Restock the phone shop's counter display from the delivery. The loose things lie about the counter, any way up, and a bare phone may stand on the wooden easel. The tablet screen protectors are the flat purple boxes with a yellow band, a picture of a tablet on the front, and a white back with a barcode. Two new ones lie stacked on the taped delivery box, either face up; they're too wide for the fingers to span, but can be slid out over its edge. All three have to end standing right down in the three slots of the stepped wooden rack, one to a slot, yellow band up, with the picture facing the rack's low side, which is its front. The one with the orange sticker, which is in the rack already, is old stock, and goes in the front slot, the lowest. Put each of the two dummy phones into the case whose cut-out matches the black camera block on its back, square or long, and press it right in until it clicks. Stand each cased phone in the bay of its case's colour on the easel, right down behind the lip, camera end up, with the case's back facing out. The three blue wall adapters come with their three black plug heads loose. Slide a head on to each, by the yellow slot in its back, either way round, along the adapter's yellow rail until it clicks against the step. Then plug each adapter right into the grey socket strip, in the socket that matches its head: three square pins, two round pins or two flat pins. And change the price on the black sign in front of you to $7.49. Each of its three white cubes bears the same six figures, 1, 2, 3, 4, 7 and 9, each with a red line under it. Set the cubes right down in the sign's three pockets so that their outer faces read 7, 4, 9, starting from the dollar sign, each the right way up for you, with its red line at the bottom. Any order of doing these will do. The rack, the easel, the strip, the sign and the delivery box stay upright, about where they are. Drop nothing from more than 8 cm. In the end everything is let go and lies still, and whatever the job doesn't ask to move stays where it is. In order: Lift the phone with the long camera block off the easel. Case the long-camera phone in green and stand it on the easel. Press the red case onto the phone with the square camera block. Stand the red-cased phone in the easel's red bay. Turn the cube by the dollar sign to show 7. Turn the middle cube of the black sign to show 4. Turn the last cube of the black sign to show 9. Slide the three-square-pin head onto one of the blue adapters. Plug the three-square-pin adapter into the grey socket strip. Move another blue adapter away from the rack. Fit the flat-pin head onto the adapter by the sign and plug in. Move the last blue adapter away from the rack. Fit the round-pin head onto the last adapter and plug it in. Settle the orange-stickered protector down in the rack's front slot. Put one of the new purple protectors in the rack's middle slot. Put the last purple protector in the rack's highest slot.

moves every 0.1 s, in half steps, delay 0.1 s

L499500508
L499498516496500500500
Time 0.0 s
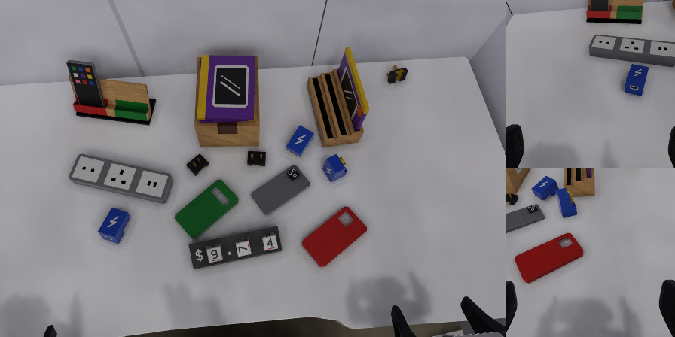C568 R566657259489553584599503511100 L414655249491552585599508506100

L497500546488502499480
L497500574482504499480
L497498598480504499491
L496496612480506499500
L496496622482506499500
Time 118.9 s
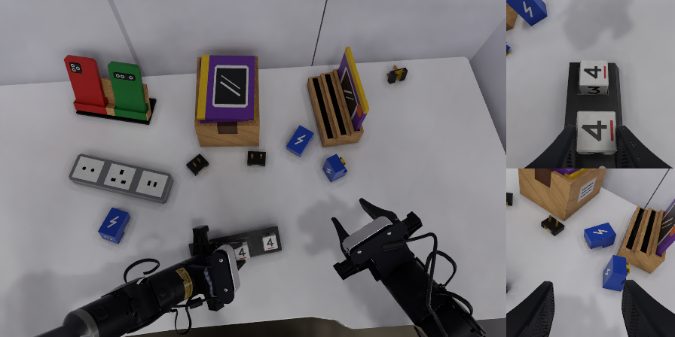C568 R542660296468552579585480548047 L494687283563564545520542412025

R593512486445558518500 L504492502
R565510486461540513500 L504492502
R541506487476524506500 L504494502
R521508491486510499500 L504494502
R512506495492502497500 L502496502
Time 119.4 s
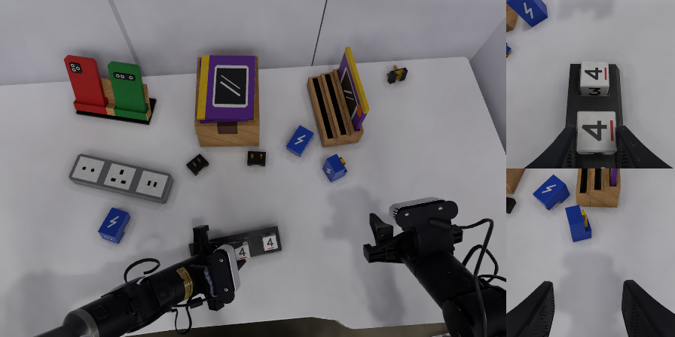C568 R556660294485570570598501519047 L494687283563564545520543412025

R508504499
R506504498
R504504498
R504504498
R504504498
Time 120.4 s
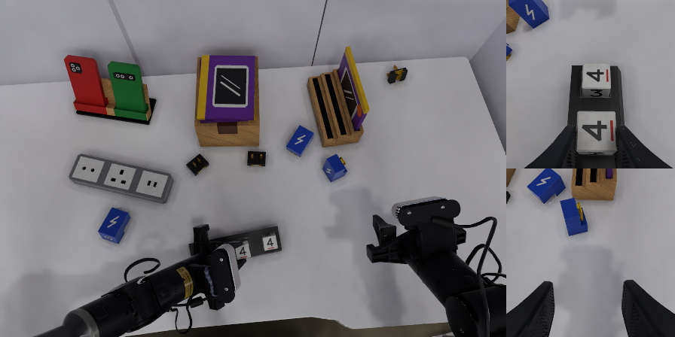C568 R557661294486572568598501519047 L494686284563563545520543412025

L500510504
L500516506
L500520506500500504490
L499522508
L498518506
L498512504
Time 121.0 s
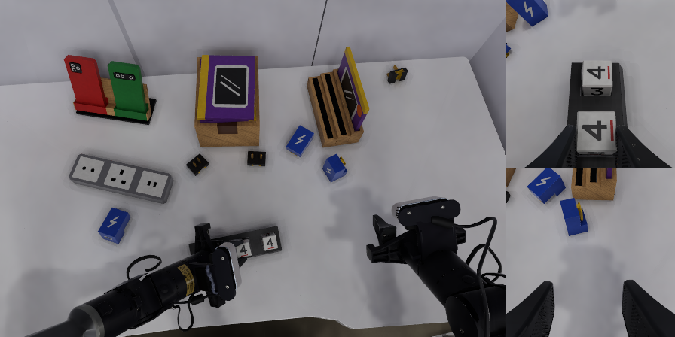C568 R557661294486572568598501519047 L494688285563563545520543412025

L500508502
L500506500
L498506500
L498506500
L500506500
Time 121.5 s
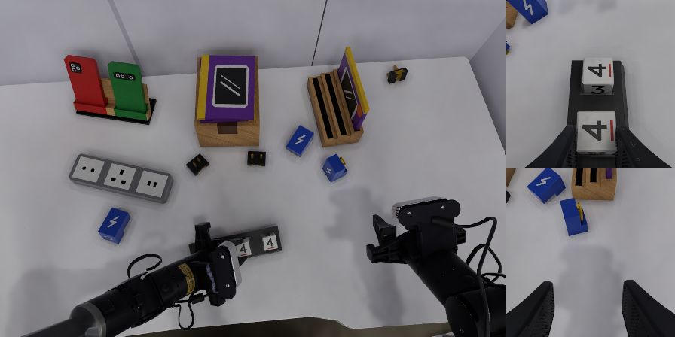C568 R557661294486572568598501519047 L494689285563563545520543412025

L500504500
hold
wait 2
L500502500
L498506502
L498508504
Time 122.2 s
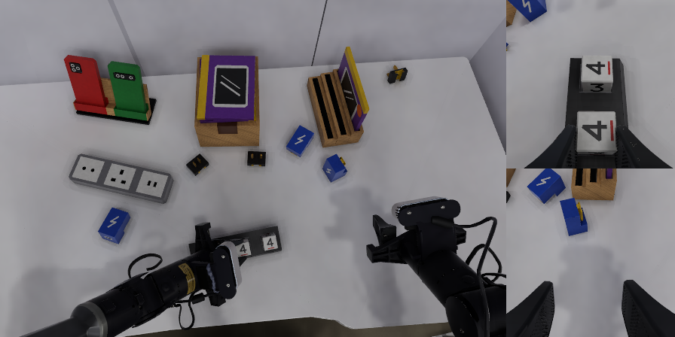C568 R557661294486572568598501519047 L494690285562564545520543412025

L498510504
L500512504
L500512504
L498512506
L498512506
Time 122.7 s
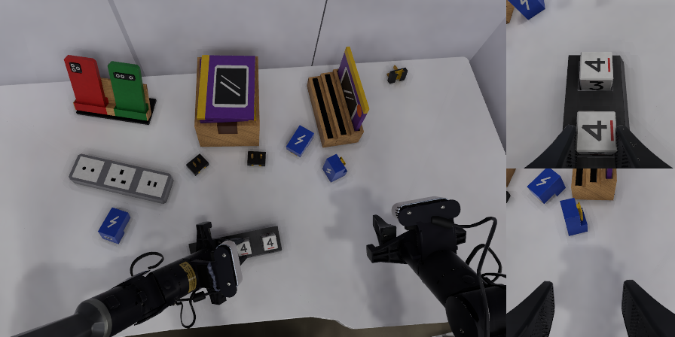C568 R557661294486572568598501519047 L494692286562564545519543412025

L498508504
L498506502
L500500500
hold
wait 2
L500502500500500500523
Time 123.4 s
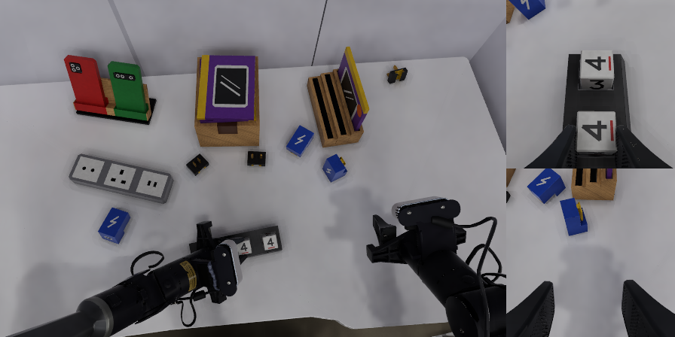C568 R557661294486572568598501519047 L495692286563563545520543412025

L500500500500500500523
L473476482500500502515
L446450464
L470458470
L503478484500500500500
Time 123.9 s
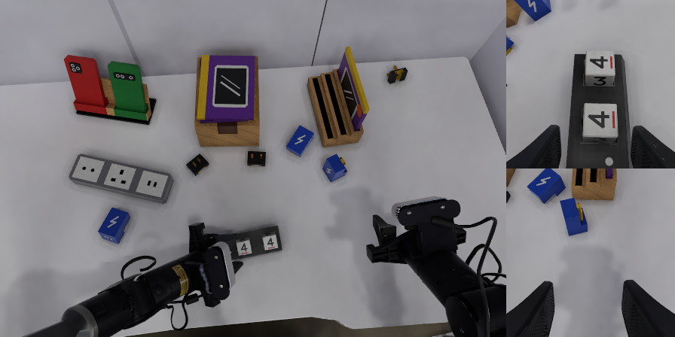C568 R557661294486572568598501519047 L491687284563563545520543412047

L526496494
L532496500
L528502500500502500500
L522504499
L520504497
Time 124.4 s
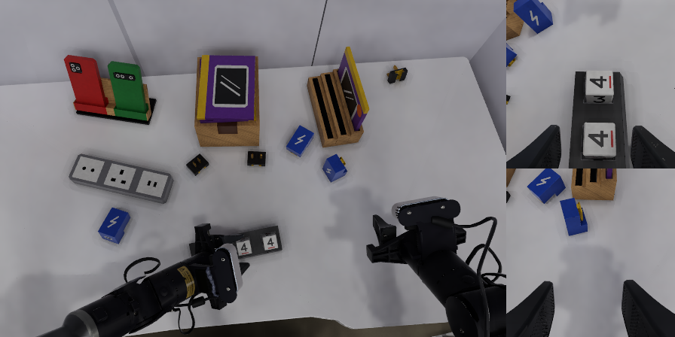C568 R557661294486572568598501519047 L496685284563562546521543412047

L518504497
L518504497498502500500
L516504497
L512504497
L506504494
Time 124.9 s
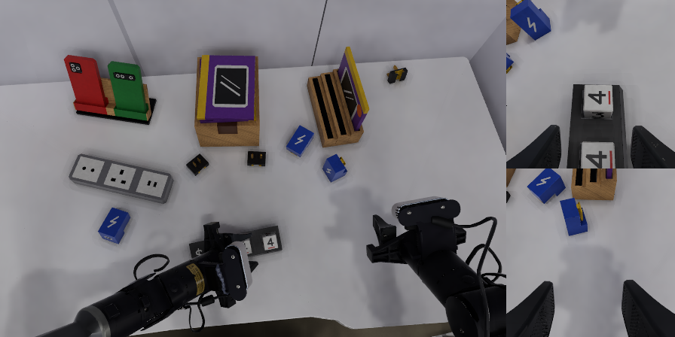C568 R557661294486572568598501519047 L499685284564562545521543412047

L502504494
L502504494
L500504496
L500504496
L500502496
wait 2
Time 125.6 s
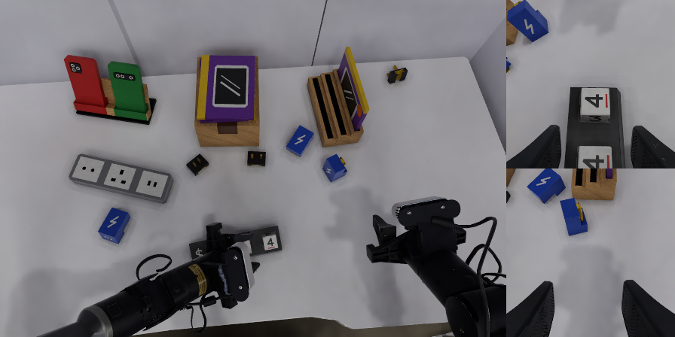C568 R557661294486572568598501519047 L500685284564563545520543412047

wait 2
L511510509
L521518515502502500500
L521516515
L523510516
L521506515
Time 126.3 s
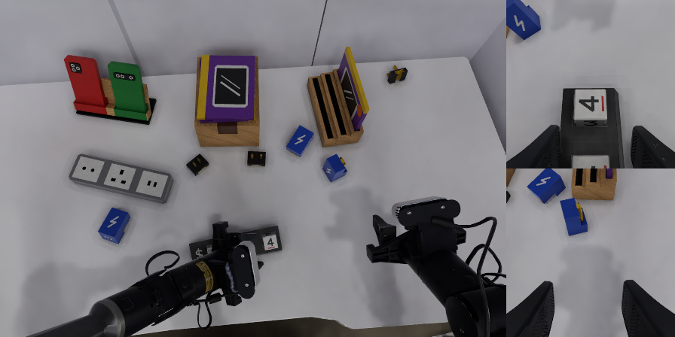C568 R557661294486572568598501519047 L502689285563564544518543411047

L521506515
L517506513
L515502511
L513502509
L515500511
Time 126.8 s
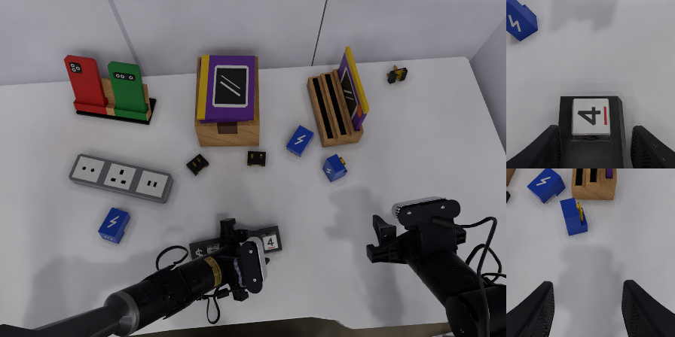C568 R557661294486572568598501519047 L505692287563564544518543411047

L515502511
L513500509
L510496507
L506494504
L504492504
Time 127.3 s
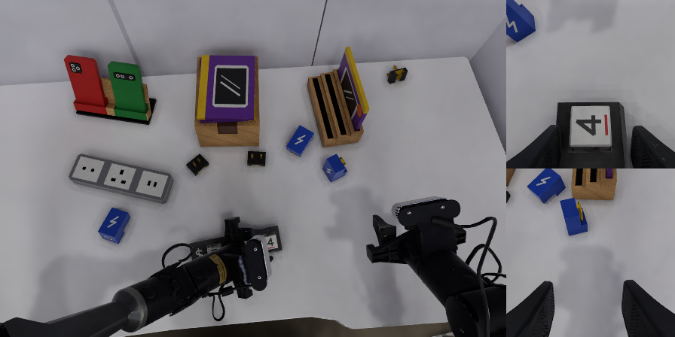C568 R557661294486572568598501519047 L507693288563564544518543411047

L504492504
L504492504502498496466
L504494504502498496466
L502496502502500496480
L500500498500500498489
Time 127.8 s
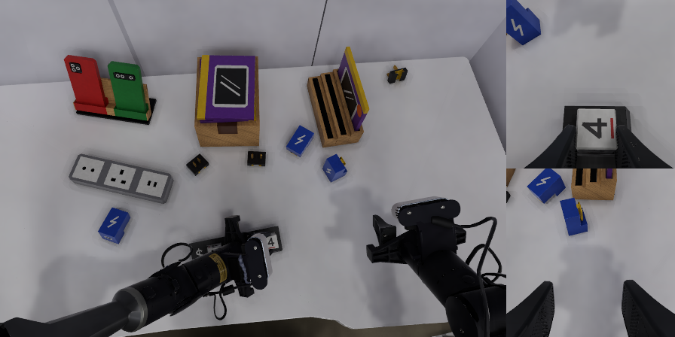C568 R557661294486572568598501519047 L507692289564562545519543412026

L500500498500500498489
L500500500500500500489
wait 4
R500498500 L500480494
R500498502 L501462488502500498490
L503446478
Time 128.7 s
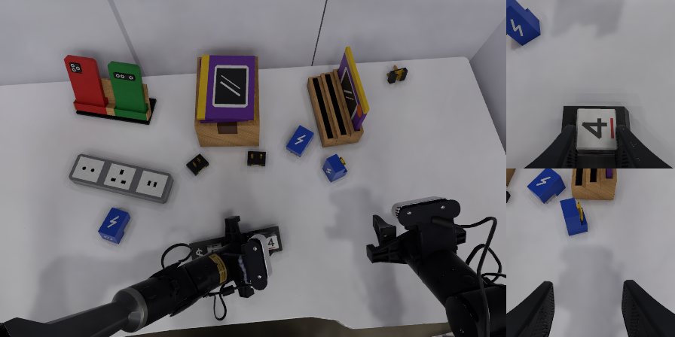C568 R557661294486572568598501519047 L507692289564562545519543412026

L504436474
R490496501506494498500 L499454482
R480494501512490497500 L497474492
R446490500532470494500 L496484498492494497490
R420484499553452492500 L494486498486490495490
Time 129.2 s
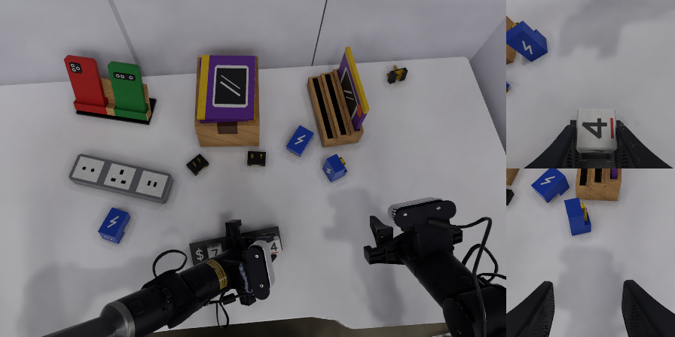C568 R555662294484571569597499523047 L508684285565561545519544412025

R392462497575436493500 L490472503469474484490
R376440494586428498500 L485458507452458475490
R375450480580424495500 L478458503434446469490
R382468462569424489500 L472464496424442469490
R385476448565422486500 L471466490418442466490
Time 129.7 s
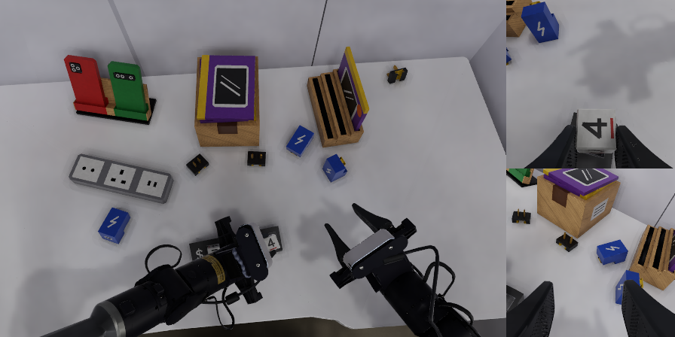C568 R534657292453537580578476557047 L506679285562565543544517412025

R382480440561418486500 L475462488418444464490
R384476434557416492500 L477456488418446462490
R392472431553418494500 L479450489418446462490
R424476445540438497500 L479448487418448460490
R449480460528456498500 L481448485419448458490
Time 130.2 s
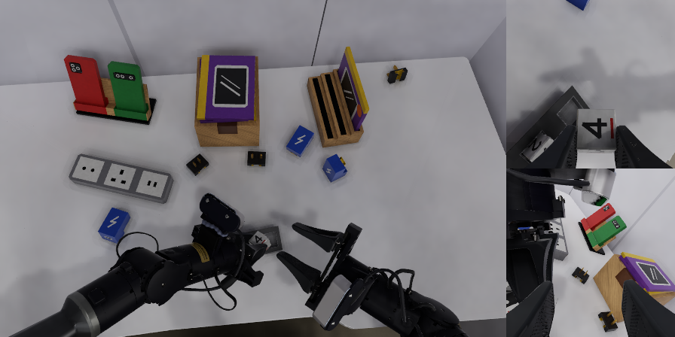C568 R512654282417515554538444574047 L502673284563571531573460444025

R473484478516478499500 L481446485419450458490
R487488489508488501500 L483444485419452458490
R494492494504494500500 L483442485419454458490
R494492496 L483442485419456456490
R496492498 L485440485419458456490
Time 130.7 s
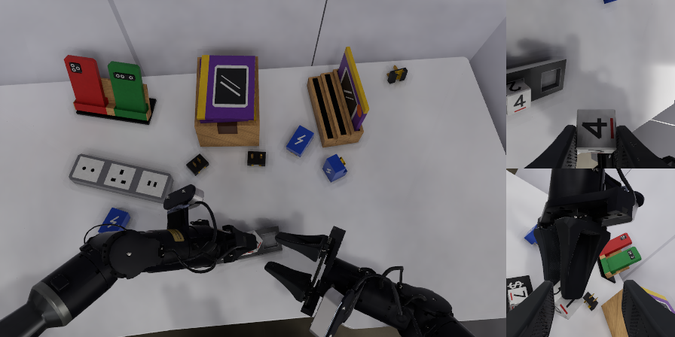C568 R507653278411512543527437573047 L498664283572567519567426507025

R496492498 L485438483419458454490
R496494498 L487440483421462457490
L487444481423466457490
L489458481442478468490
L493468483461486477490
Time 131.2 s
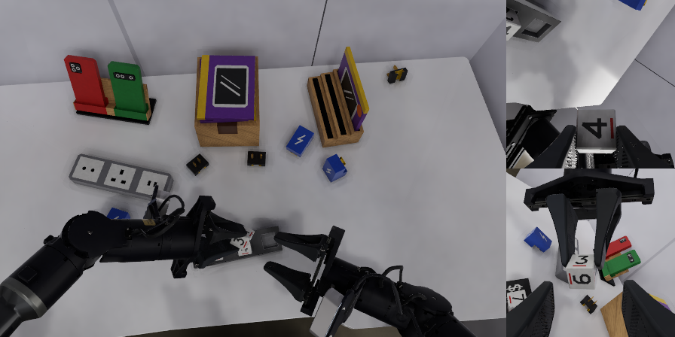C568 R507652278410511543526437573047 L494655283584553513534431564025

L497476486481496487490
L499482486491500491490
L499484486496504494490
L499486486498504494490
L499486486498504494490
